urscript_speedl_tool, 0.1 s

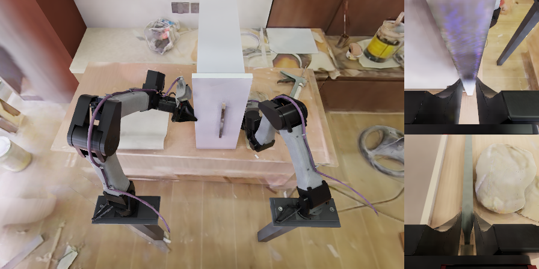R 202 936 656, -4 35 94, 100 1 4, 19. L -35 722 513, 94 34 -2, -2 -1 -100, 20. Camera 974, -1 86 51, 100 1 0

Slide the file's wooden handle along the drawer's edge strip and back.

speedl(in_tool([-0.049, -0.001, 0.022, 0.01, -0.02, 0.01]), a=5) # right
rq_move(255) # right
speedl(in_tool([0.000, 0.000, 0.000, 0.00, 0.00, 0.00]), a=5) # left
rq_move(255) # left
